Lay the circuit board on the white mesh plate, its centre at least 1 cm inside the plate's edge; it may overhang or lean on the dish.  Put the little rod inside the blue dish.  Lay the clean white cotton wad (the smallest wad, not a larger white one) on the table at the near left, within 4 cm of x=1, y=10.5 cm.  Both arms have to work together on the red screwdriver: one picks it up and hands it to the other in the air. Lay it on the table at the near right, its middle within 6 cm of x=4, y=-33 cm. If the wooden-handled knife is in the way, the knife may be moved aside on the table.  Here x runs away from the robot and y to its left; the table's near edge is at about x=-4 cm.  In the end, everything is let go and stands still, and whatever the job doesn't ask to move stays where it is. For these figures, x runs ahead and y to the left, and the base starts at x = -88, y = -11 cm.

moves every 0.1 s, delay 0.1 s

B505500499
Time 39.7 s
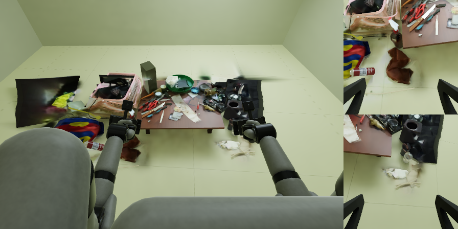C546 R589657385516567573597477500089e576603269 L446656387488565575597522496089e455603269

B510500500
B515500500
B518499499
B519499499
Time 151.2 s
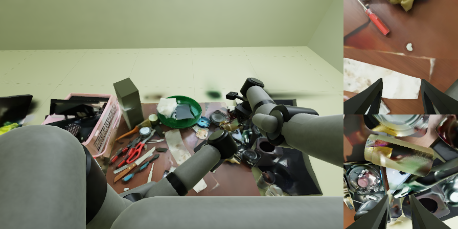C546 R586654387497600504576500565027e564569306 L540660333517598513560500420047e480603272

L516520502
L517521503
L516521503
L513518502
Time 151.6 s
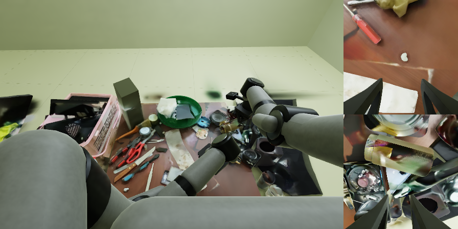C546 R586654386497600504576500565027e564569306 L545667333517598512560500420047e486603271

L508512502
L505511502
L503512503
L503512502
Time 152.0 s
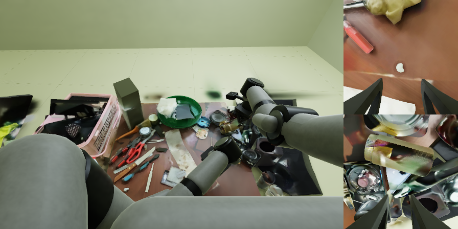C546 R586654386497600504576500565027e564569306 L548672334518598512560499420047e491603270

L502508501
L502507501
L501508502
L500510501
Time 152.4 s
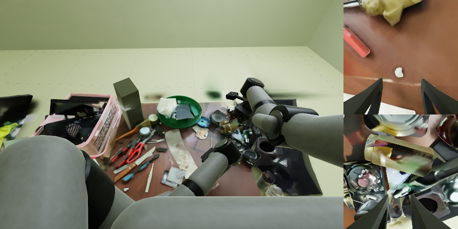C546 R586654386497600504576500565027e564569306 L549675334518598512560499420047e492603270

L500509501
L500506502
L500504502
L501502502e504502495
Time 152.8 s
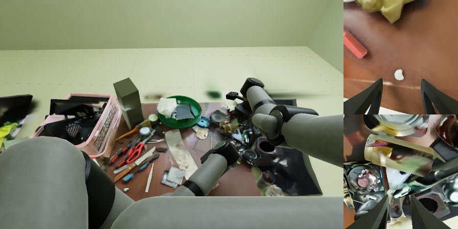C546 R586654386497600504576500565027e564569306 L548678334518598512560499420047e493604269

L501502501e504502495
L503502499
L503502500
L502502500
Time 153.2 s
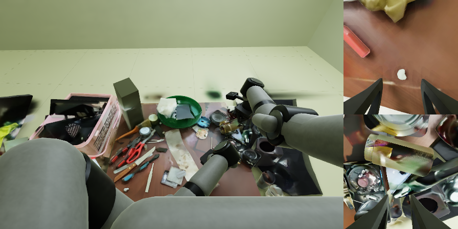C546 R586654386497600504576500565027e564569306 L548678334516598513560501420047e494604269

L502501500
L502502500
L502502499
L502502500
L502502499
L502502500
L502502500
L503505502500500499495
L504508504501500499495
L503508503501500499492
L503506501500500500492
L502505500500500500494
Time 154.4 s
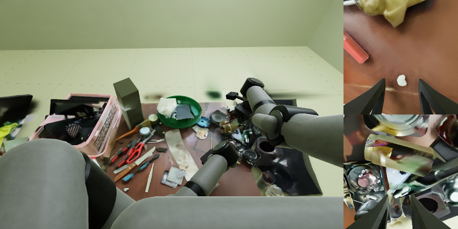C546 R586654386497600504576500565027e564569306 L549680335518598513560500420038e495603269

L502504502
L500502503502500500492
L501502501501500500495
L501502500501500500492
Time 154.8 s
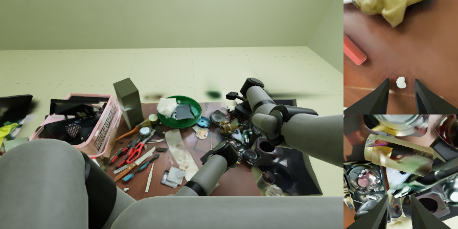C546 R586654386497600504576500565027e564569306 L549680335518598513560500420029e495603269

L501502501501500500492
L500502501501500500492
L500502501501500500492
L501502500501500500492
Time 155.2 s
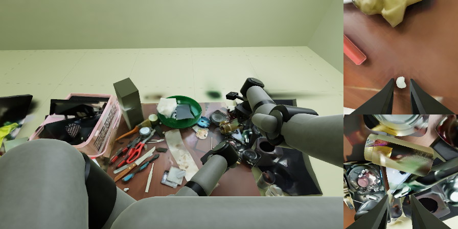C546 R586654386497600504576500565027e564569306 L549680335518598513560500420018e495603269

L501502501501500500493
L501502501501500500495
L501502501501500500495
L501502501501500500495
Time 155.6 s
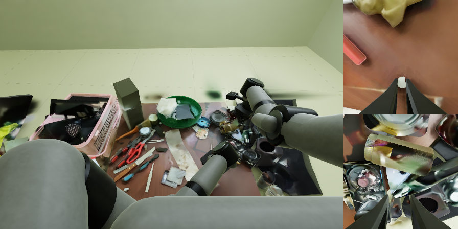C546 R586654386497600504576500565027e564569306 L549681335518598513560500420010e495603269

L501502501501500500495
L500503500501500500495
L499504499
L498504498
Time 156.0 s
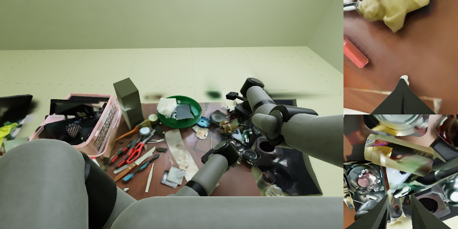C546 R586654386497600504576500565027e564569306 L550680336518597514560500420000e495603269

L498504498
L498496498
L498488499
L499483499
L500480502
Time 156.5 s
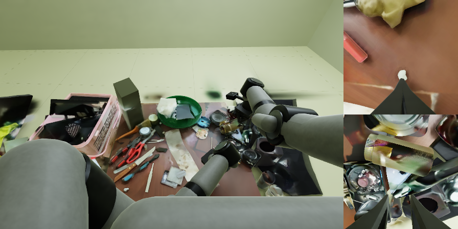C546 R586654386497600504576500565027e564569306 L549677334518597513560500420000e494604269

L499488503
L498497502
L498501499
hold
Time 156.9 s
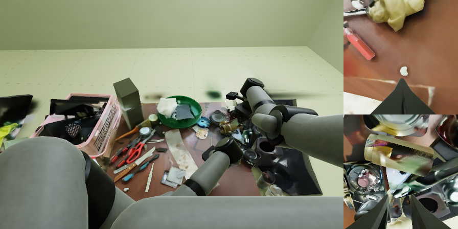C546 R586654386497600504576500565027e564569306 L549673335518597514560501420000e493603269

hold
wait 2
L503507501500500500534
L504512501500500500534
L504510502500500500526
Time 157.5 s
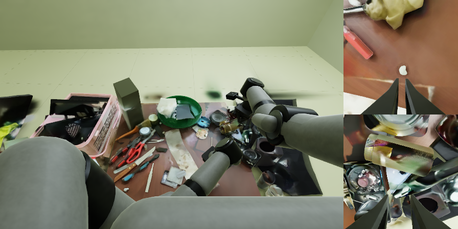C546 R586654386497600504576500565027e564569306 L549674335518598513560500420017e493603269

L503508501500500500507
L503508503
L502508502
L502508501
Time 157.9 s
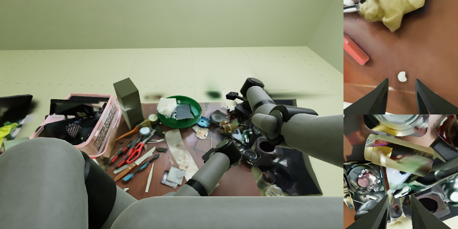C546 R586654386497600504576500565027e564569306 L550677335518598512560499420033e495603270

L501508501
L501506501
L501505501
L501504502
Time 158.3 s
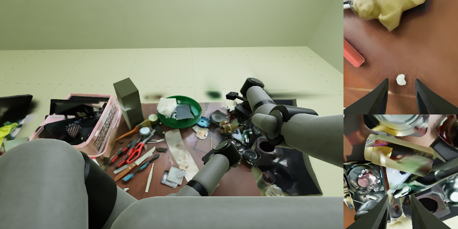C546 R586654386497600504576500565027e564569306 L550680335518598512560499420033e496603270

L501504502
L501505502
L501504502
L500502502
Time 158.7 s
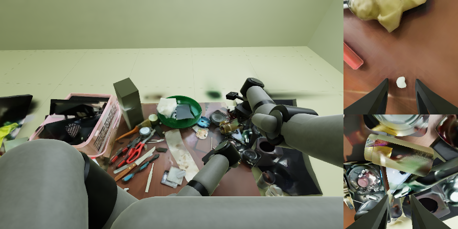C546 R586654386497600504576500565027e564569306 L551681335518598512560499420033e496603270

L500501502
L500501502
L500502501
L500502501
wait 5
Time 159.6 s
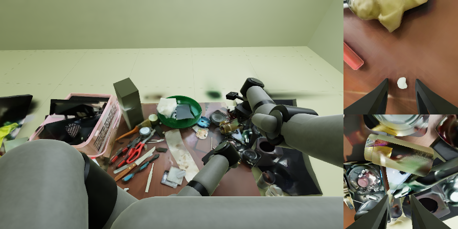C546 R586654386497600504576500565027e564569306 L550681335518598513560500420033e497603270

L501501501
L502503501
L501503500500500500495
L500502499500500500495
L500502499500500500494
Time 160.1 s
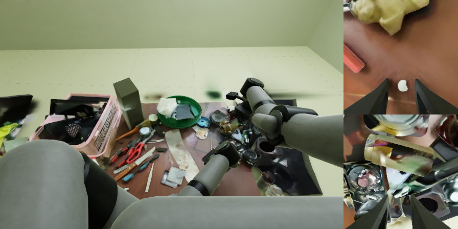C546 R586654386497600504576500565027e564569306 L551681336518597513560500420032e497603270

L500502498500500500494
L500502498500500500494
L500503498499500500494
L500502498499500500494
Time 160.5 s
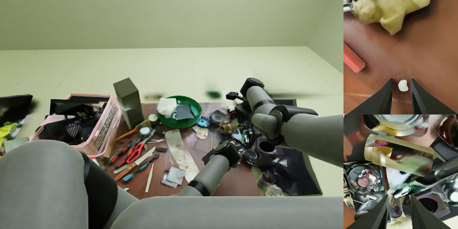C546 R586654386497600504576500565027e564569306 L551681336517597514560501420021e497603270

L500502498499500500494
L501502498499500500494
L501502498499500500494
L500502498500500500495
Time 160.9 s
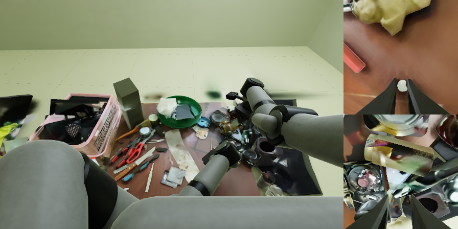C546 R586654386497600504576500565027e564569306 L551681336517597514560501420013e497603270

L500502498500500500495
L500502498499500500495
L500502498499501500495
L499502498499501500495
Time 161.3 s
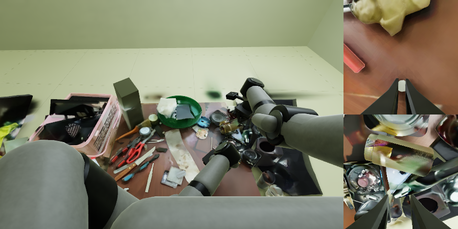C546 R586654386497600504576500565027e564569306 L551681336517597514560501420008e497603270

L500502499499500500495
L500502498499500500495
L500502498499500500495
L499502498499500500507
L499502498
L499502499
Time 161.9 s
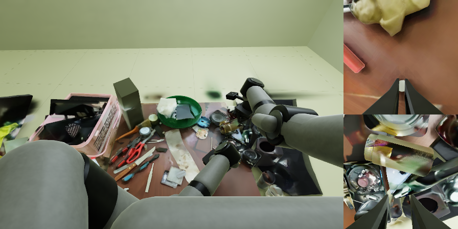C546 R586654386497600504576500565027e564569306 L551681336517597514560501420007e497602270

hold
hold
L499502499
L499502499
L500502498
L499502498
L499502498
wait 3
L500498499500501500508
L500495499
L498491499
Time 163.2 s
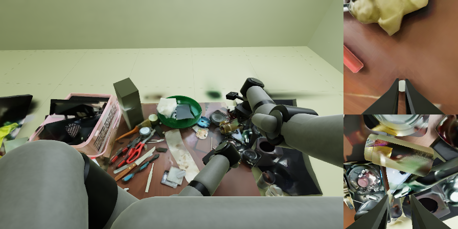C546 R586654386497600504576500565027e564569306 L551681335518598513560500420008e497603269

L498486501
L497483502
L495483500
L496490500
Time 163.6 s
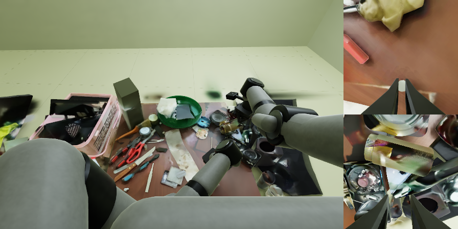C546 R586654386497600504576500565027e564569306 L550676335517598513560500420008e495603269

L498497501
hold
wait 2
L491497497500498500500
L482494494500497500500
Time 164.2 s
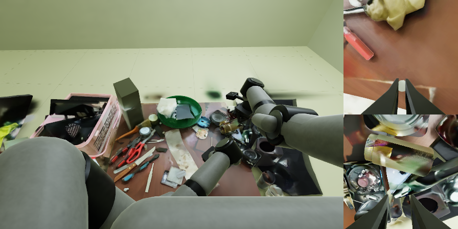C546 R586654386497600504576500565027e564569306 L549673335517597514560501420008e492604269

L472494491500496500500
L467496488499496500500
L472499489499496501500
L472502488499496500500
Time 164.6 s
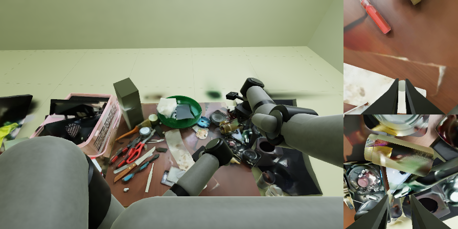C546 R586654386497600504576500565027e564569306 L538670333516597516565501424008e484606265

L469502487499496500500
L469503488499496501500
L470505488499496501500
L469504487500495499500
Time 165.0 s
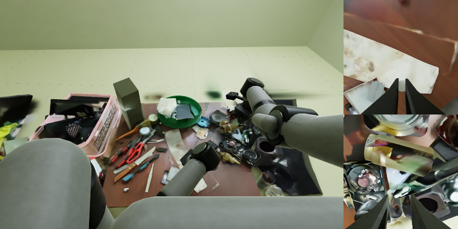C546 R586654386497600504576500565027e564569306 L528669330515598516568501427008e476608261

L470504489500495500500
L470506486499496500500
L468504487499496500500
L470503489499496500500
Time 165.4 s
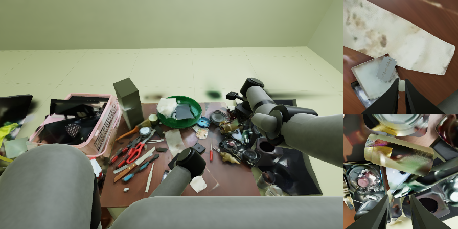C546 R586654386497600504576500565027e564569306 L514669326515597518573501432008e468609253

L472504487499496500500e490502478
L470504486499495500500e490502475
L471504489500496501500
L473504489500497500500
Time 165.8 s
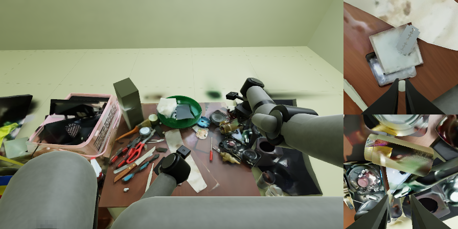C546 R586654386497600504576500565027e564569306 L501670322513598518578501437008e462609245

L471503489500496499500
L473504489499496500500
L475504487499497499500
L471502488500497499500
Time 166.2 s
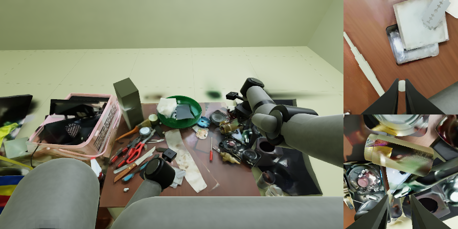C546 R586654386497600504576500565027e564569306 L489670319512598518581501442008e458609238

L471503489500497500500
L475504487499497499500e501500478
L472503488500496499500e504500476
L473503489500496501500
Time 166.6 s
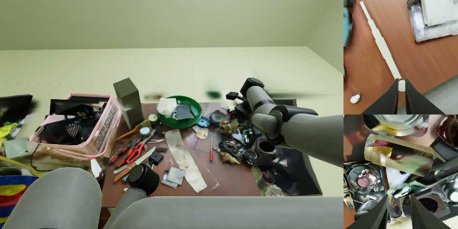C546 R586654386497600504576500565027e564569306 L477671315511598519584501446008e455608231

L481506490500497499500
L483509492500498499500
L483509492500497500500
L495506495
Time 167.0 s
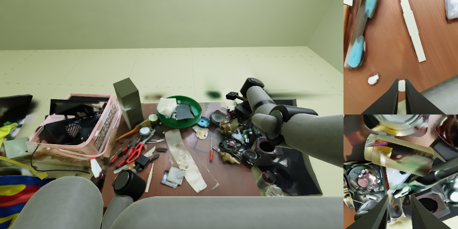C546 R586654386497600504576500565027e564569307 L466672313509598520587502451008e456607225

L500509497
L502512499
L500514498
L499511498
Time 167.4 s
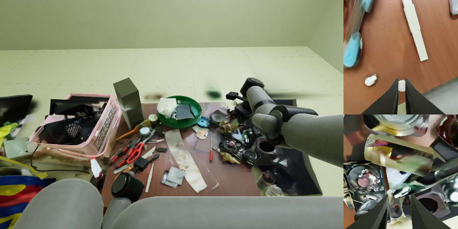C546 R586654386497600504576500565027e564569307 L466675312510598520587500451008e458608223

L500506500
L499506500e509503498
L500508500e509503498
L500508498
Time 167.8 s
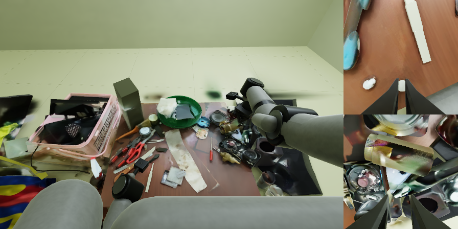C546 R586654386497600504576500565027e564569307 L466678312510597520587501451008e460608223

L500507498
L499507500
L500506500
L500503499
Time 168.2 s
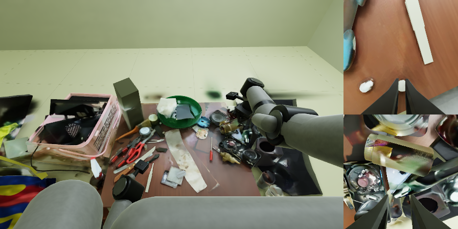C546 R586654386497600504576500565027e564569307 L466680312511598519587500451008e461608223

L500501500500500500520
L500502500500500500520
L500502500501500500513
hold
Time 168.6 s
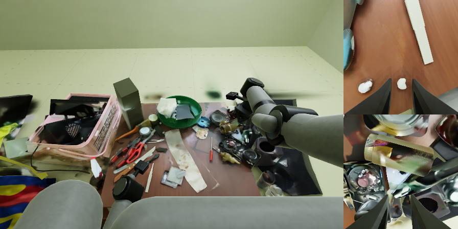C546 R586654386497600504576500565027e564569307 L466680312511598519587500451026e461609223

hold
hold
hold
hold
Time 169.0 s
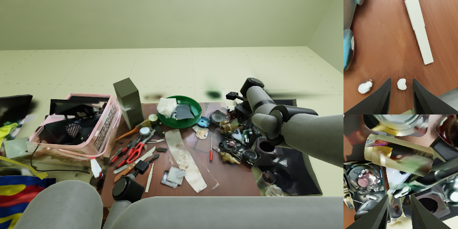C546 R586654386497600504576500565027e564569306 L466680312511597520587500451026e461609223

hold
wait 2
R501501501e500503499
R500503500501501500500e500509496
R499506499502502499500e500517492
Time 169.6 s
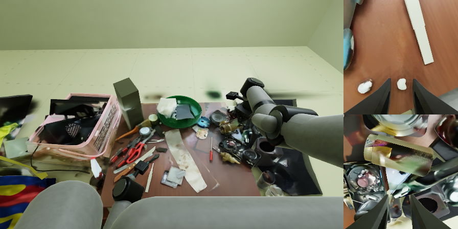C546 R587654387497600505576499565027e564570306 L466680311511597520587500451026e462609223

R496510496502503499500e499523489
R492512493502504500500e498528485
R485511492503504502500e498532480
R477511489503504503500e497535476
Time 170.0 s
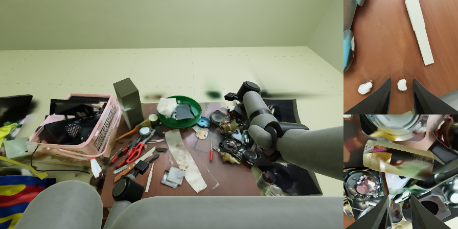C546 R585656387499600509578495563027e563577302 L466680312511597520587501451026e462609223

R471512484503503505500e496536473
R465511480503503507500e496535470
R461509478503502508500e496532469
R459507477503502508500e495528470
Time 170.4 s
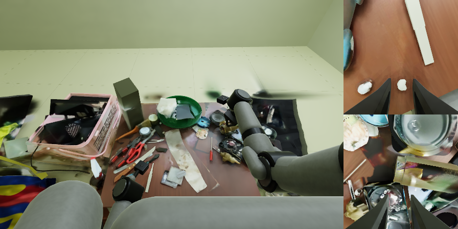C546 R570658383492598517580497559027e561591291 L466681312511597520587500451026e462609223

R462504476502502509500e495524472
R467503478501501508500e496519476
R475502482500501506500e497514481
R484501488500501504500e498509488
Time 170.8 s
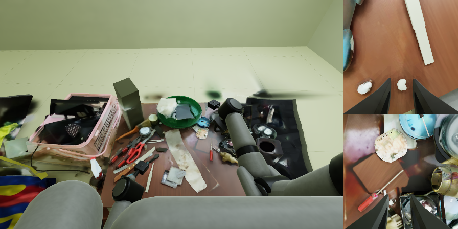C546 R556659375481596521581503558027e559600281 L466681312511597520587500451026e462609223

R494500494e500505494
R499500497
hold
R500501498
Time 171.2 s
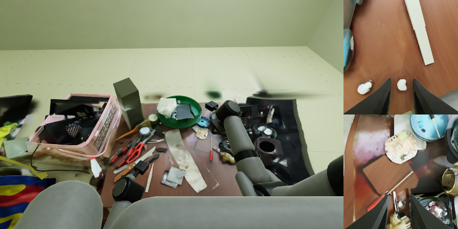C546 R553659373479595521582505558027e558601279 L466681312511597520587500451026e462609223

R499501498
R499501498
R499501498
R499501498
R499501498
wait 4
R498507502502499501495 L500490500
R497515504504499501495 L500481500
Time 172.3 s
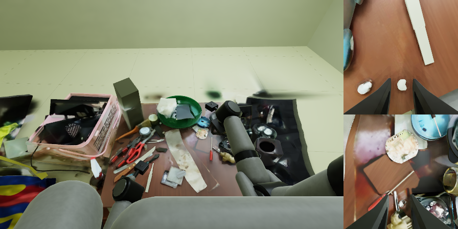C546 R552659373479595521581505558025e558602279 L466680312511597520587501451026e461608223

R497521506505500500492 L499473504501500500508
R494522506505500500492 L499472506501500499508
R493520508505500501492 L496473517505497498505
R495518508505500501494 L494475526508496497500
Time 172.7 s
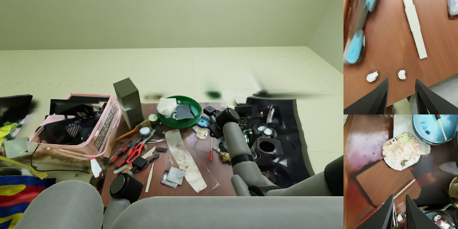C546 R551667375478594527581503559014e554602278 L465672313511597522588500453033e458608223

R497511505503500500495 L496484520506497497500
R497507504503500500495 L500487519506498497500
R498506506503500500495 L500488519506498496500
R499507504 L498487520506497497500
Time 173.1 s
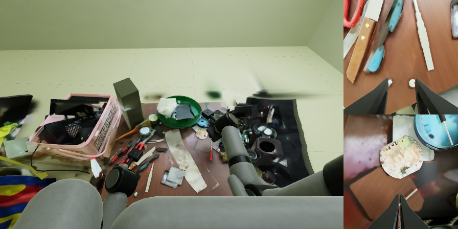C546 R550672376477593530581501559001e552602278 L463667319513595530590501457033e461609224

R499505504 L499489517505498498500e513504506
R500500506 L500492512504499498500e510503504
R500499507 L499493509503499499500
R501500506 L499493509503499499500
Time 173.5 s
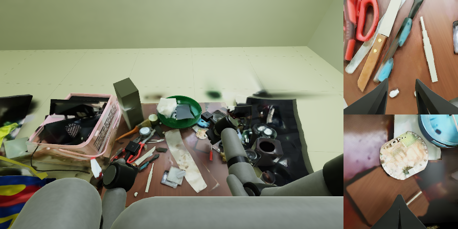C546 R549676376477593529581502559000e552602279 L462664325515592535592501460033e465610226

R500500506 L500493510503499498500
R501500506 L498493511503499499500
R500500506 L499492511503499499500
R500500506 L499493510503499499500
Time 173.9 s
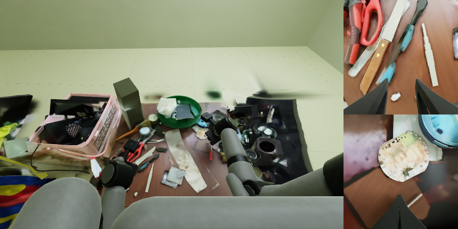C546 R549678376477593529581502559000e551601280 L462662327516591538592500462033e466610226

R500499505 L499495507
R501496505 L500496505
R501496506 L500497504
R501496505 L500497503
